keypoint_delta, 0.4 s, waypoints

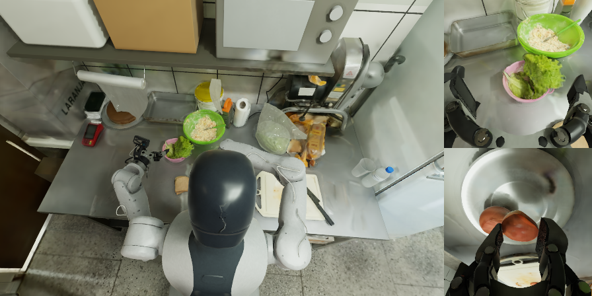R 29 1095 496, -1 100 0, 40 1 92, 47. L -319 912 563, 33 26 91, 94 2 -35, 121. Camera 1167, 1 86 51, 100 -1 0

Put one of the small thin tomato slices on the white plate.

R462543507504501503500500495
